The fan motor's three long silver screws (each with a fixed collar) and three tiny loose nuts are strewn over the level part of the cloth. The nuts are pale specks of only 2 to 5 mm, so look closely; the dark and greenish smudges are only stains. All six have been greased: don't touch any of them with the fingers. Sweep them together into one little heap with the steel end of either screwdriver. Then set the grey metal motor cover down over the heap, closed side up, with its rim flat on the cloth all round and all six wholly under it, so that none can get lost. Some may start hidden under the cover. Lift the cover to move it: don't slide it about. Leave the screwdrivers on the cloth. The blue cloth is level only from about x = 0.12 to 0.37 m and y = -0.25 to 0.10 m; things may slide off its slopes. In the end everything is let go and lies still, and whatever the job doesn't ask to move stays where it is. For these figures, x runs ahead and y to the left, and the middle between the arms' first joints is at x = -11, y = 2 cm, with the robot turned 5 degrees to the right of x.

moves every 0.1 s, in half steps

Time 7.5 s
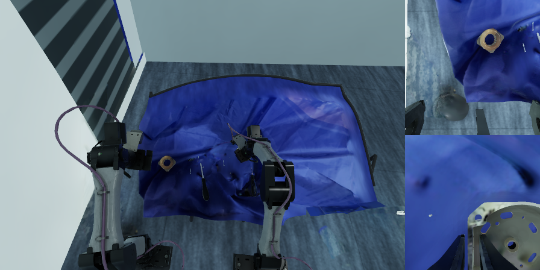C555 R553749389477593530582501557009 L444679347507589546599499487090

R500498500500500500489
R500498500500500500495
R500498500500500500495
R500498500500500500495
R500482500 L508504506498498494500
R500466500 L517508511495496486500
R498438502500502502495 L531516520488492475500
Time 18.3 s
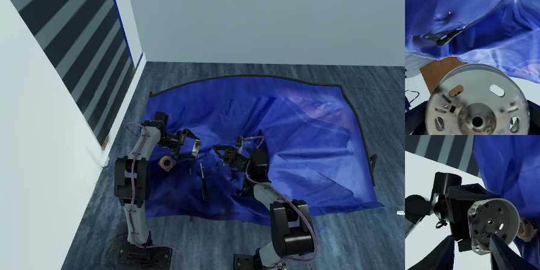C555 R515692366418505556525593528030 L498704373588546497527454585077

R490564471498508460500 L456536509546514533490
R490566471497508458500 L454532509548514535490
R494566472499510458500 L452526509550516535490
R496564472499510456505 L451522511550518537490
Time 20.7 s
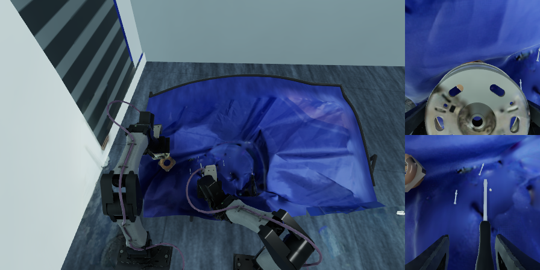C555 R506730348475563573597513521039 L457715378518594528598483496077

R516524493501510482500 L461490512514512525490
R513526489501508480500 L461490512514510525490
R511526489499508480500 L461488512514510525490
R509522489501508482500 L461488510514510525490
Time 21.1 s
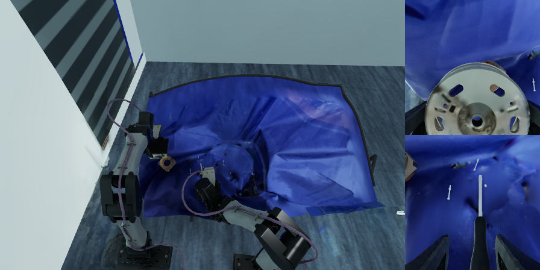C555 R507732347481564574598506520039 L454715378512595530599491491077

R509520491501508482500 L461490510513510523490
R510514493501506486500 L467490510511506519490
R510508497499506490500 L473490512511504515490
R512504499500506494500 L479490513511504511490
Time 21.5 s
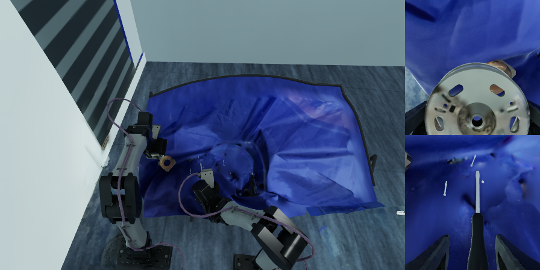C555 R507734346485564575598502519039 L451715378508595531599496488077

R510506499500504494500 L481490513509502509490
R510508497498504494500 L483490511509502509490
R510508497498504496500 L483490511509502509490
R508506498 L485490511508500507490
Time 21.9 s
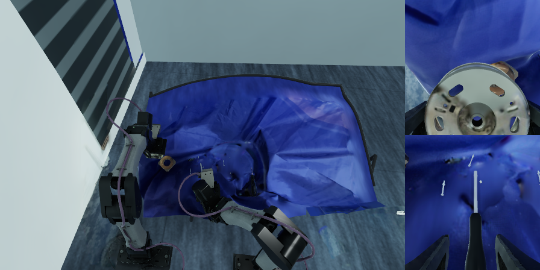C555 R507734346486565575598500518039 L450714379506594533599498487077

R506504498 L488494507506500506490
R502504498 L494498504
hold
hold
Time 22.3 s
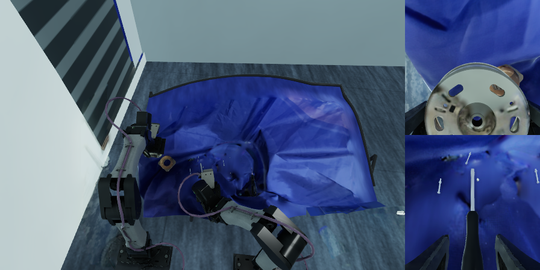C555 R508735346488565575599499517039 L449713380504593535599500487077

hold
hold
hold
hold
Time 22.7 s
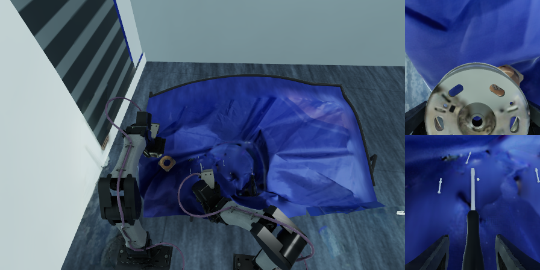C555 R508735346488565575599499517039 L449713380504593535599500487077

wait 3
R498506508
R499514514
R498532526
R494538534
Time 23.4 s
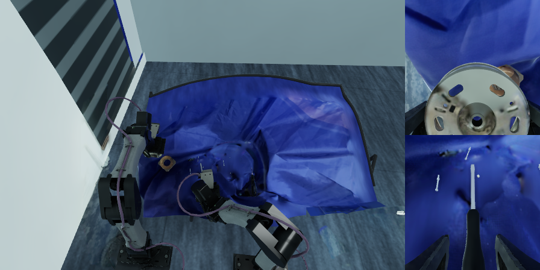C555 R508739347489567574599498516039 L449713380504593535599500487077

R494530534
R490522531504496504500
R487514525506496506500
R487516523506496506500
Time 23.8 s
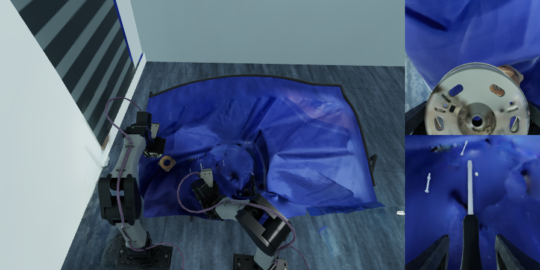C555 R508744351490567574599498515039 L449713380504593535599500487077

R491512517504496504500
R493510514504496504500
R495508512504496504500
R495512512502496502500
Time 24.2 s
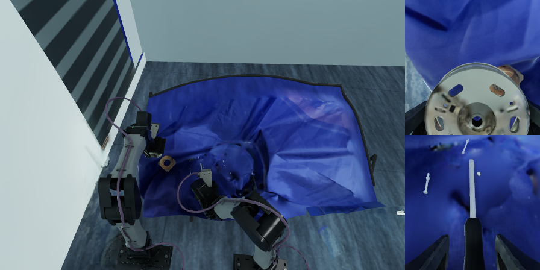C555 R507746352490566575599499515039 L449713380504593535599500487077

R497514512
R497516512
R497508510
R498504508502494502500
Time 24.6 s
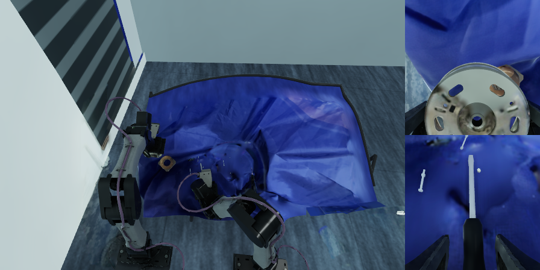C555 R507749353490566575599498515039 L449713380504593535599500487077

R498498506502494502500
R498500504
hold
hold
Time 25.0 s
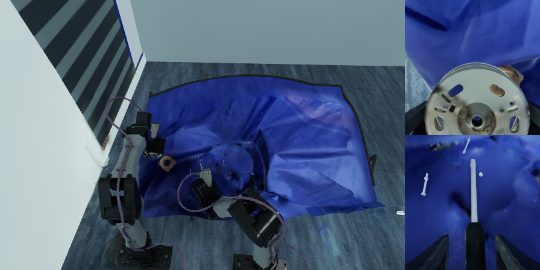C555 R507748353489565575599499515039 L449713380504593535599500487077

hold
R502506498
R504506496
R504508496
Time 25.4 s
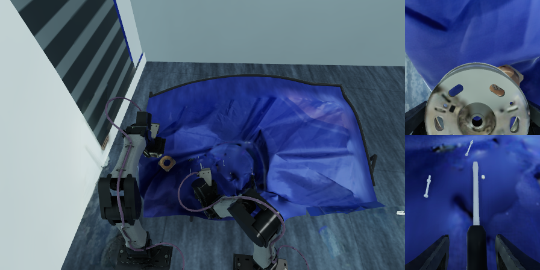C555 R506748354487564575599500517039 L449713380504593535599500487077

R504506496
R502504498
hold
hold
hold
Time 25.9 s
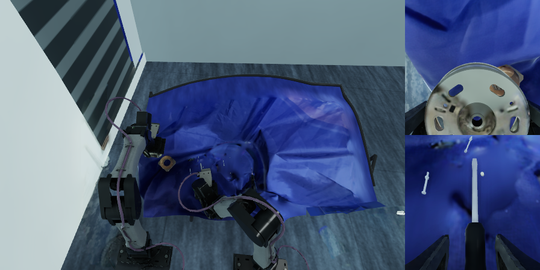C555 R507749353487565575598499517039 L449713380504593535599500487077

R502500500500502500461
R502500500500502500461
R500500498500502500481
R500500500500500500481
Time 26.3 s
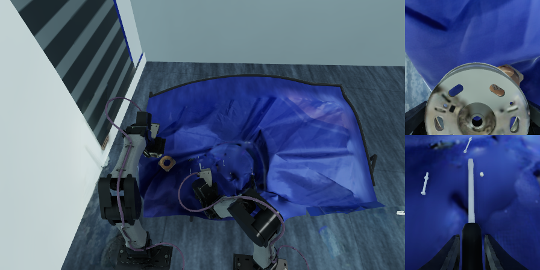C555 R507749354488565575599499517020 L449713380504593535599500487077

R502500500500500500481
R502490500496502500490
R500478500492500500490
R496456504484500499490
R493434508478500497490
R476434530482500499490
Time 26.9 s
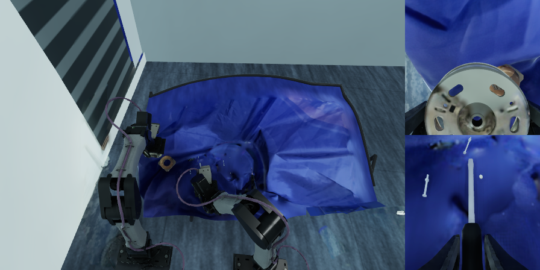C555 R507746354489570571598498517020 L449714380504594535599500487077

R464448540488498501490
R466472536490498501490
R476504526490498499490
R483520517490498499490
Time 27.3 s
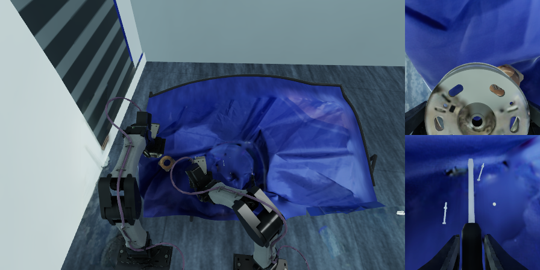C555 R501741361488573567598499518020 L449714380504594535599500487077

R485516517
R485500519
R485492519
R487492517504498506490
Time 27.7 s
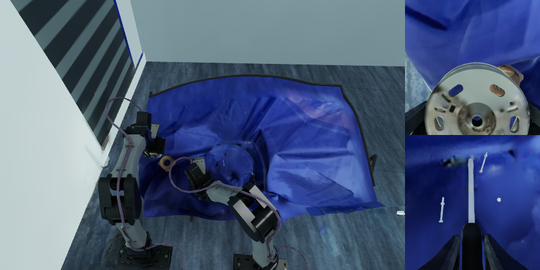C555 R500745361489575565598498519020 L449714380504594535599500487077

R489498515504498504490
R489500515504500506490
R489502513504500504490
R491504511
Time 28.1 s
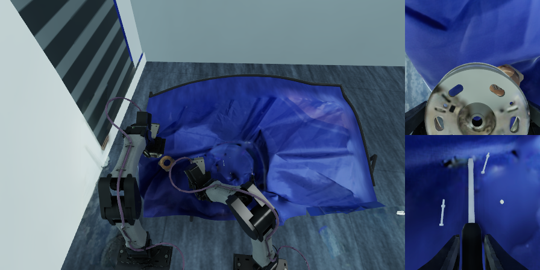C555 R500746362489575565598499519020 L449714380504594535599500487077

R493502508
R494500504
R496498504
R496498502
R496498502
R496498502
R496498502
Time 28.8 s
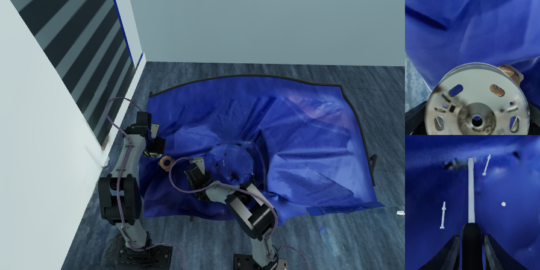C555 R499746363488574566598499518020 L449714380504594535599500487077

R496498502
hold
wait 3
R508506500
R514514499496500500490
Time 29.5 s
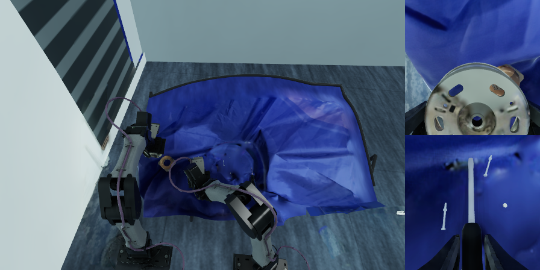C555 R499746363488574566598499519020 L449714380504594535599500487077

R524506505498502500490
R535498508500504502490
R542508503500514498490
R544516497498524496490
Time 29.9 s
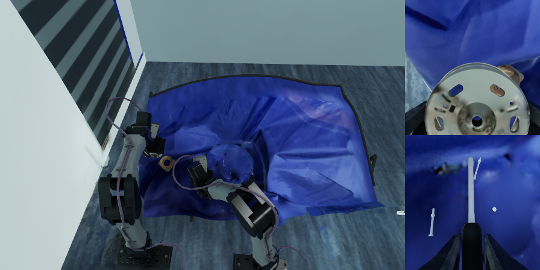C555 R502747365489574566599501516020 L449714380504594535599500487077

R544514493498532496490
R550514493498540494490
R556514493498544494490
R560512492498544494490
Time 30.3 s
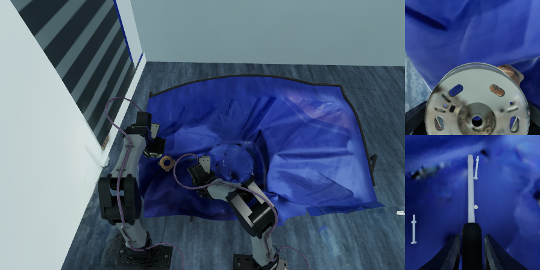C555 R506747365498575566600502500020 L449714380504594535599500487077

R568504490500544494490
R569498488502544494490
R571492488502540496490
R573488488504534496490
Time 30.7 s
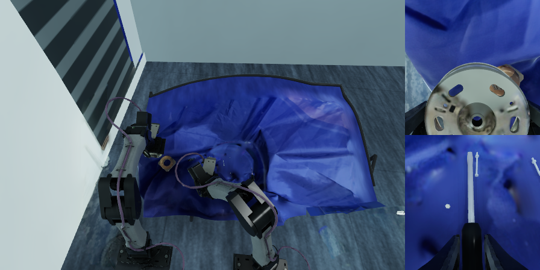C555 R512748364508575566599502485020 L449714380504594535599500487077

R571488486504528496490
R567488482504522496490
R553486483504518496490
R543484487504514496490
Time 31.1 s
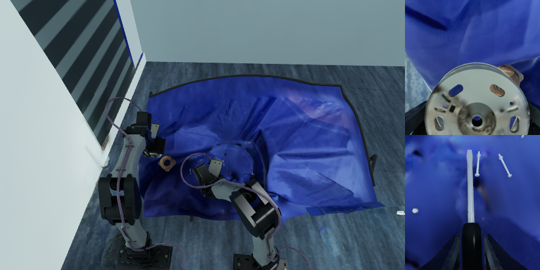C555 R519749363515575564597501475020 L449714380504594535599500487077

R533484490504510496490
R528484492504508496490
R524468493504508496490
R518454495504508496490
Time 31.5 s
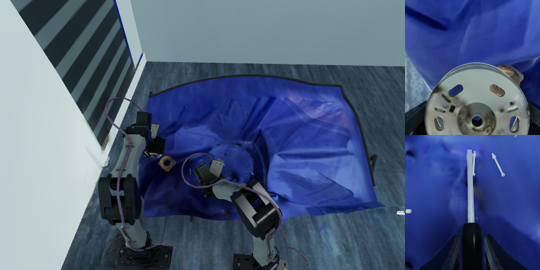C555 R521749362516576563597501474020 L449714380504594535599500487077

R516440495504512496490
R512430499506516496490
R512438495508530496490
R515452485508540496490
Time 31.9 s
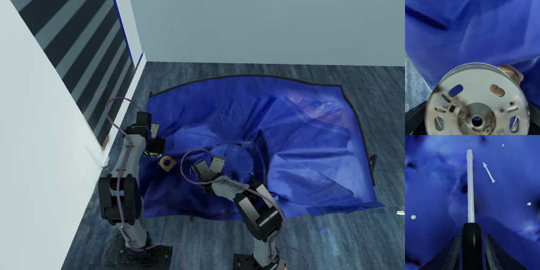C555 R521743362520577561595500469020 L449714380504594535599500487077

R516470473506548496490
R522484467504552494490
R528496462502556492490
R534500460501558490490
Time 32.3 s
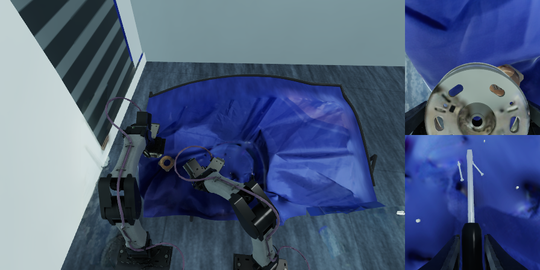C555 R519740360531577556586502450020 L449714380504594535599500487077

R533496458501558488490
R534490460503556488490
R534490460503554488490
R535490458503554486490
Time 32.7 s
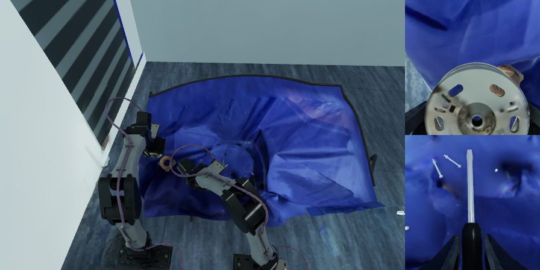C555 R519741356543578546570503429020 L449714380504594535599500487077

R536500460501544484490
R534508466501536484490
R532504470501524484490
R527504478501514484490
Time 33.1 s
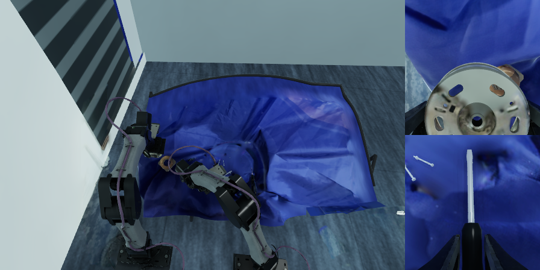C555 R521744352553577535554502416020 L449714380504594535599500487077

R521500485501506486490
R517502489501502486490
R517506491501500486490
R517508491501500486490
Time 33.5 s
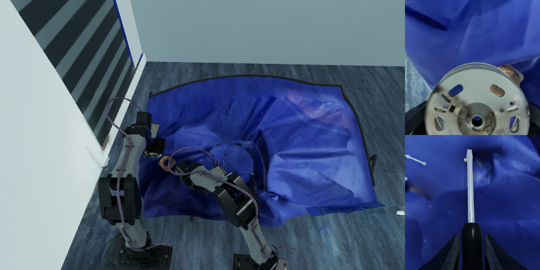C555 R521746352554577534552502415020 L449714380504594535599500487077

R518508493501498488490
R518504493501498488490
R517500491501498488490
R519498489499498486490
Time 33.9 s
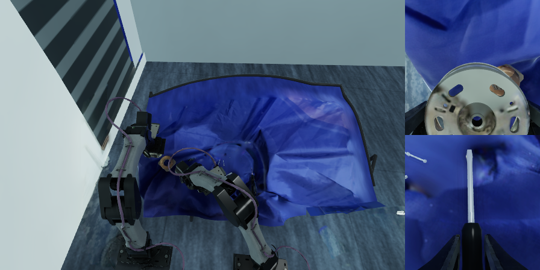C555 R521747352553577535552503415020 L449714380504594535599500487077

R521498489499498486490
R521498489499498486490
R521498489499498486490
R517496491499498486490
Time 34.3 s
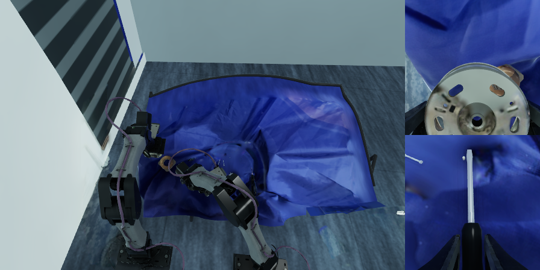C555 R522747352555576535552501415020 L449714380504594535599500487077

R514494493499498490490
R510496495500500492490
R508498496
R504498496
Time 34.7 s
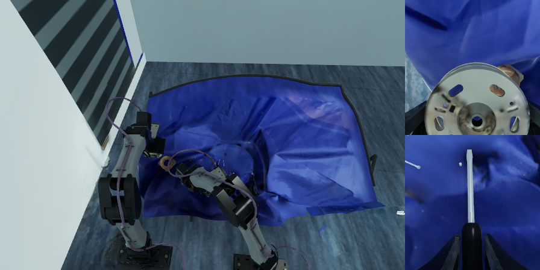C555 R523747351558574535553500415020 L449714380504594535599500487077

hold
hold
hold
hold
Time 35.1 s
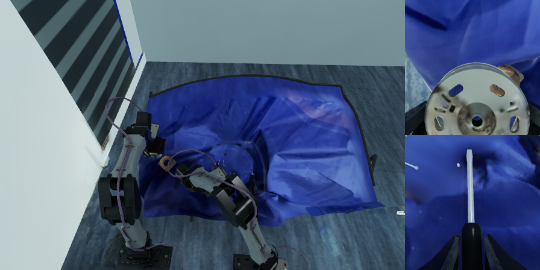C555 R524747351558573535552499415020 L449714380504594535599500487077

hold
R498496502498500508490
R498492502497500514490
R498492500493500518490
R496492498491498525490
R492500504493500520490
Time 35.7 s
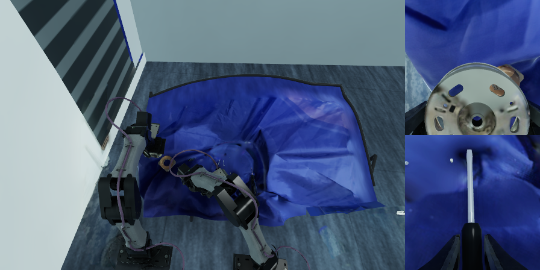C555 R525748349556576532552497415020 L449714380504594535599500487077

R487512511493498516490
R475512524497498512490
R470510534497498512490
R461510548497500512490
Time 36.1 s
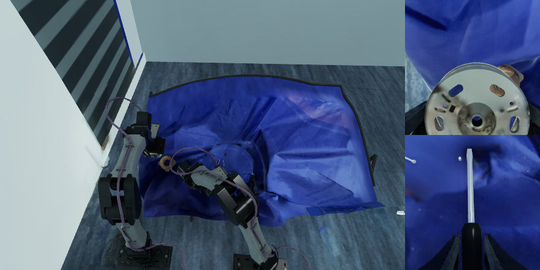C555 R523748351555577532552498415020 L449714380504594535599500487077

R461510552495500510490
R461508554494502508490
R465508548494502506490
R470508542492502506490
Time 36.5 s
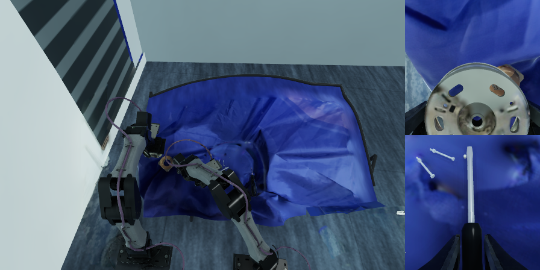C555 R516749362554578532552500414020 L449714380504594535599500487077

R476508536492502506490
R482508529492504506490
R485508525492502504490
R489508519492502506490
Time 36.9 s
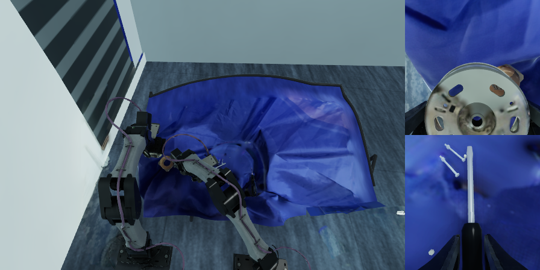C555 R513749367554578531551499414020 L449714380504594535599500487077

R491508515492502506490
R494510508494502506490
R496510506494502506490
R498494502494502506490
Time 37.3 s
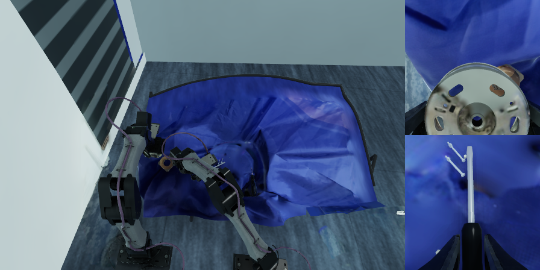C555 R513749368555578530550498414020 L449714380504594535599500487077

R500478500494502506490
R500462498496500508490
R500450498498500508490
R494446494501488510490
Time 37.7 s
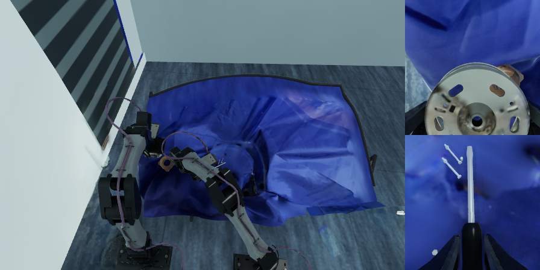C555 R513748367556578529551495414020 L449714380504594535599500487077

R486438493501476512490
R477442489503462512490
R461452492505452514490
R451468493505446514490
